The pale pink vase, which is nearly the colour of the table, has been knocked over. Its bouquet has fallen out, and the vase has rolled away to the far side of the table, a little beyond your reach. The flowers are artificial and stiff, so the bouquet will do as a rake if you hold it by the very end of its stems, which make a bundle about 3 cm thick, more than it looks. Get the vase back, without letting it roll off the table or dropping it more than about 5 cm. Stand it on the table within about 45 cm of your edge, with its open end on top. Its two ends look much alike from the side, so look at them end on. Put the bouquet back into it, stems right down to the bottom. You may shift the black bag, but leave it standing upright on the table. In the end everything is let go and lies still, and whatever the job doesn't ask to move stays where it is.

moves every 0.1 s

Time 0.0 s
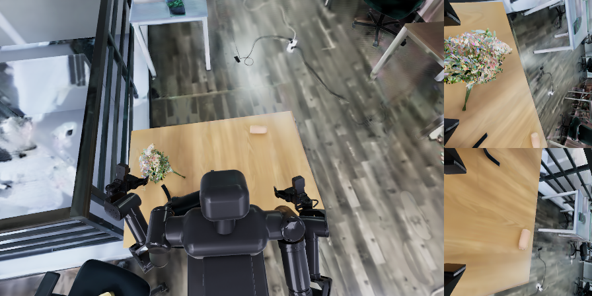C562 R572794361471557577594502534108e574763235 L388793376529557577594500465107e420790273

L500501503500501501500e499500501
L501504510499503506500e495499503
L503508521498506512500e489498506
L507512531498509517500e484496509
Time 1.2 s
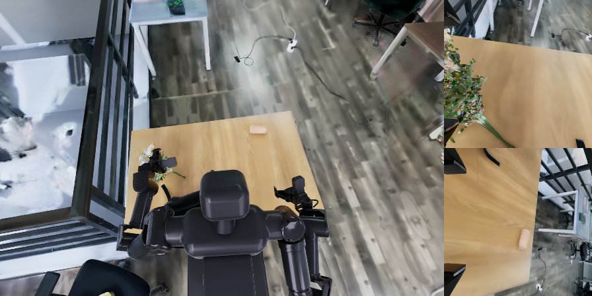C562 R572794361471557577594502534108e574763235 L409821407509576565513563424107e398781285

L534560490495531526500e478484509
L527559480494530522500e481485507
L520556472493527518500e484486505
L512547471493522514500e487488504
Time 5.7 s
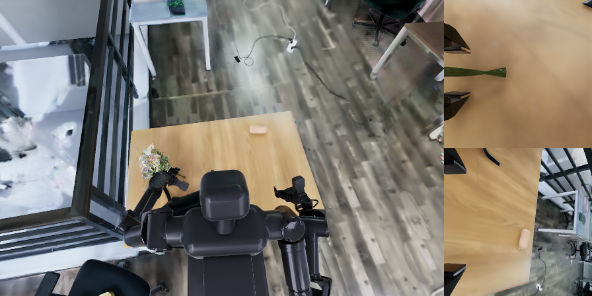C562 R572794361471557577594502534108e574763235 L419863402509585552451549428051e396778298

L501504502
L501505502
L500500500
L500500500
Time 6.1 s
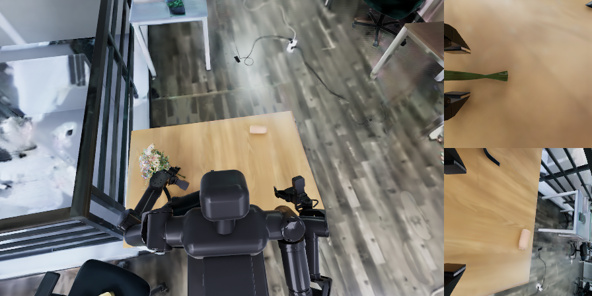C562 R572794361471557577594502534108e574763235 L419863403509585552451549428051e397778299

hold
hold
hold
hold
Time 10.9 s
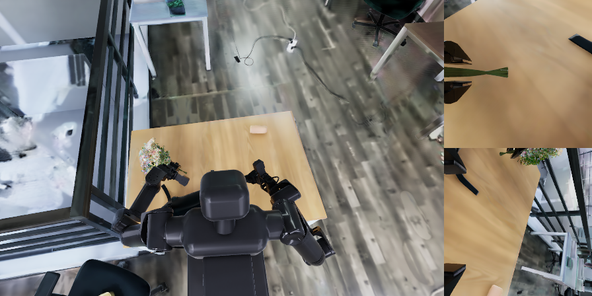C562 R525810390446549569579502561108e594780276 L424848404514586550450549429022e393775299

R488504508501498500500 L513491507500502498490
R487504507501497500500 L515493506499503498490
R488504508 L513493507499502498490
R488504508500498501500 L513493507500502498490
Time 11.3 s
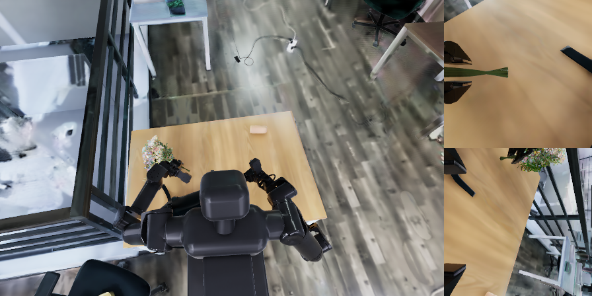C562 R520812393444548567577502563108e593782280 L429845407517586548450550429022e394776301

R489502506 L510494505
R490502506501498500500 L511496505499501499490
R490503506 L513496506499502498490
R489503506501498500500 L515495506499502497490
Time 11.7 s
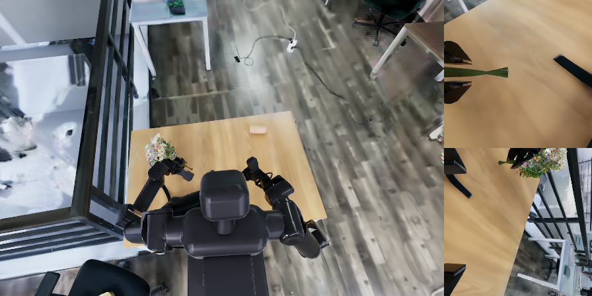C562 R517813395442547566576501565108e591784284 L434843409520586547449550430022e396776304

R489503506501498501500 L513495506499502498490
R489503507501497501500 L514495507
R489504507 L514495507499502498490
R489503507500498500500 L514495507499502498490
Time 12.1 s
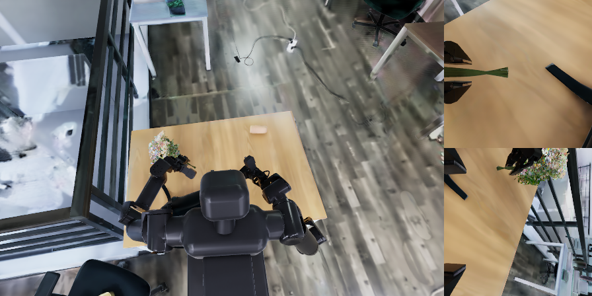C562 R512815397440546565574502567108e589785288 L439841411523586545449550430022e398777307

R491502505 L510496506
R491502505501498500500 L512496505499502498490
R490503506 L513496505499502498490
R489504506501498500500 L514495507499502498490
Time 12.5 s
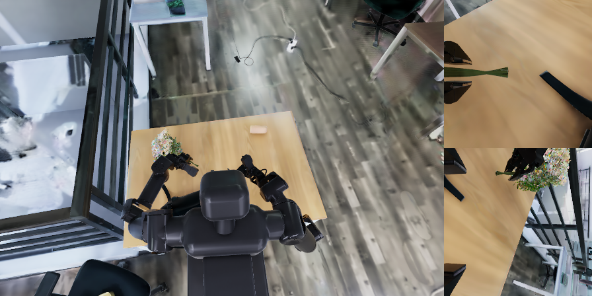C562 R509816400438546564572501569108e588786291 L444840413526586543448550431022e400777311

R489503506 L514496507
R490503506500498501500 L514495507499502498490
R489502507 L514495506499502498490
R490503507501498500500 L513495507499502498490
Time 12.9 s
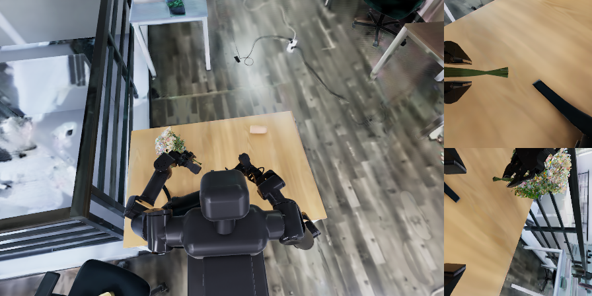C562 R505817402437545563571501571108e585787294 L449838416529586541448551431022e403777314

R491502505 L512496505
R492503505500498500500 L511496505500502499490
R491503505 L513496506499502498490
R491503506501499501500 L514495507499502498490
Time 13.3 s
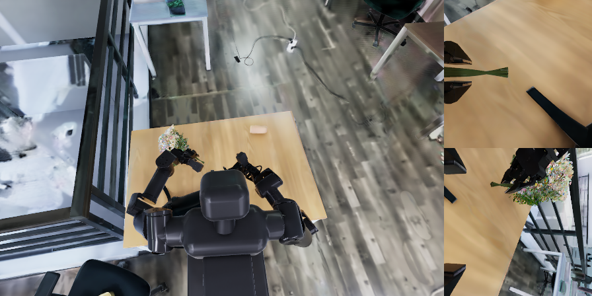C562 R502818404435545562569501572108e583788297 L454836418532586539448551432022e405777318

R490504506501498501500 L514495507499502498490
R491505506 L514495506
R491503506 L514495506499502498490
R491503506501498500500 L514495506499502498490
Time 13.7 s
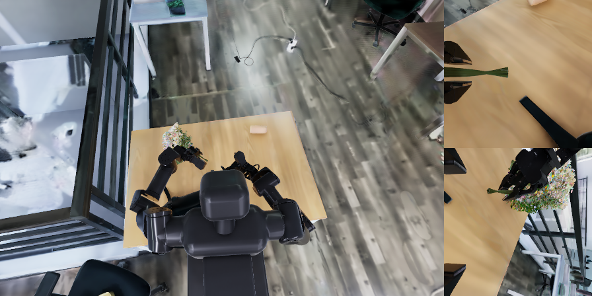C562 R499820406434544561568501573108e581788300 L459835420535586537447551432022e408777321

R492503505 L510496506
R494504505 L512496506500502499490
R492503505 L513496506499502498490
R492504506500499500500 L514496506499502498490
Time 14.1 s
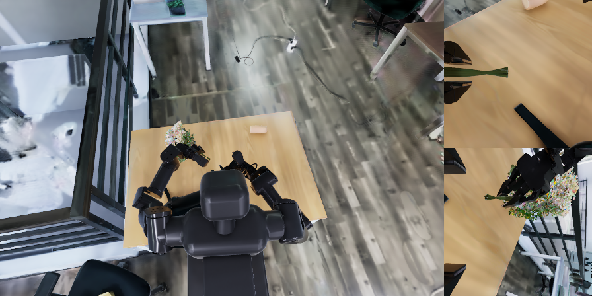C562 R496822408433544560567501574108e579789302 L464833422538586535447551433022e411776325

R492504506 L513496506499502498490
R494504505501499500500 L512497505
R494503504 L510497505499502499490
R494503504 L510497504
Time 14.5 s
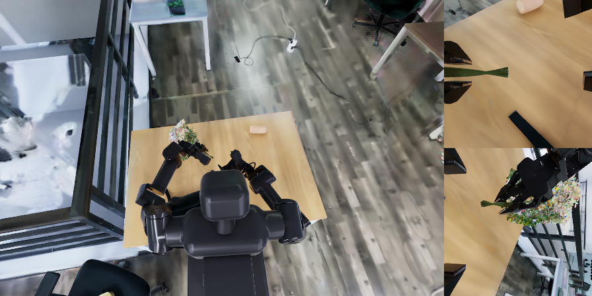C562 R494823410433544560566500575108e577789304 L468832424540585533446551433022e414775328

R494502503500499501500 L508497504500501499490
R495502503 L508497503
R496503503 L507499503500501499490
R495503503500499500500 L507499503
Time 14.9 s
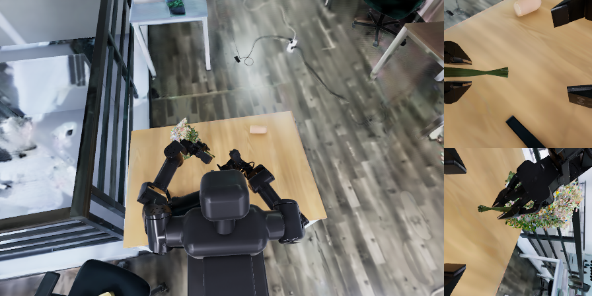C562 R492824411432543559566501575108e576789306 L471831425541585533446552434022e416774330

R495503503e501498509 L506499503499501499490
R495502504e502498509 L507499502
R497502504 L506499502
R497502503501499500500 L505500502
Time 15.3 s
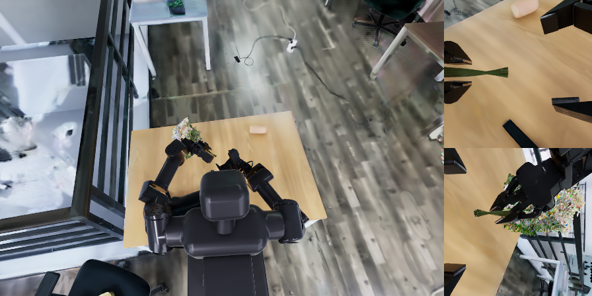C562 R491825413431543559565500576108e576789308 L473831426542585531446552434022e417774332

R496502503 L504500502500501499490
R496502503 L505500502
R496502503 L505499502
R496502503 L506499502
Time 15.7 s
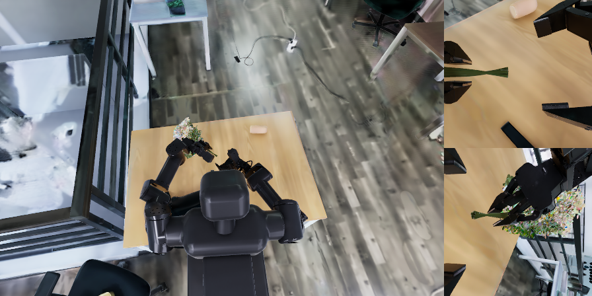C562 R490827414431543559565500576108e575789310 L474831427543585531446552434022e419773333

R495502502 L506499503
R495502502500499500500e502498508 L506500503500501499490
R496502503e502497509 L505499503
R499502503 L504499502
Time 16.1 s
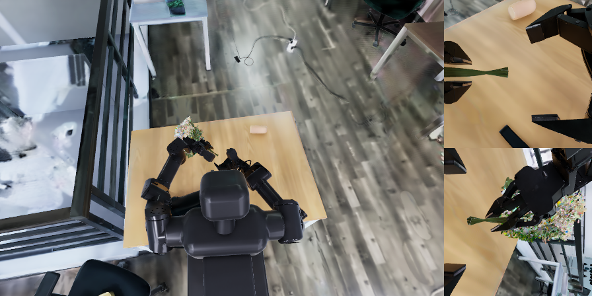C562 R488827415431543558564500577108e575788312 L476831427544585530446552434022e420773334

R499501502 L504499501
L502500500e497497502
Le496497502
hold
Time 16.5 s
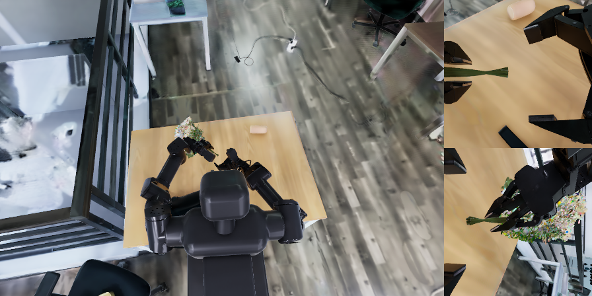C562 R488828415431543558564500577108e575788312 L476831427544585530446552434022e419772335

L502499500
hold
hold
hold
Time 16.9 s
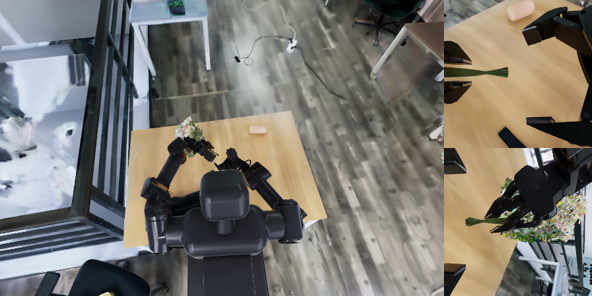C562 R488828415431543558564500577108e575788312 L477831427544584531446552434022e419772335

hold
hold
hold
R495500504501499500460
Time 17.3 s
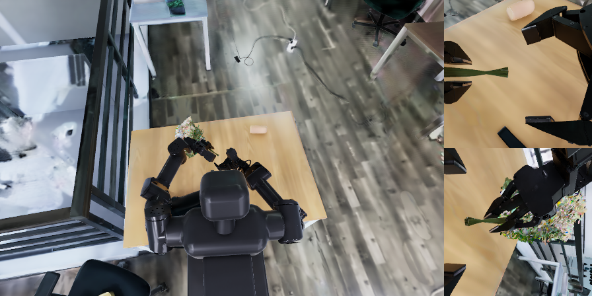C562 R488828415431543558564500577104e574788313 L477831427544584530446552434022e419772335

R491501508501499500460
R490501509500499500460
R492501507500500500475
R493501506501500500488
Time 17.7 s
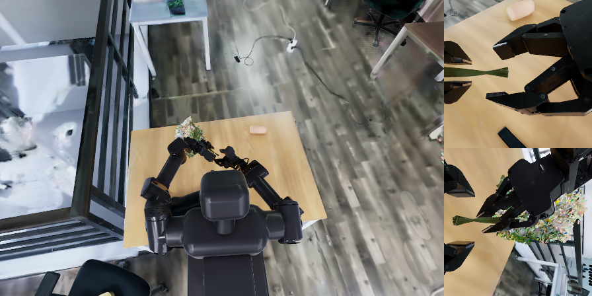C562 R484828418430542558564500577059e571788316 L477831427544584530446552434022e419772335

R495501504500500500495e500497509
R496501504e502496510
R497500505
R497501504
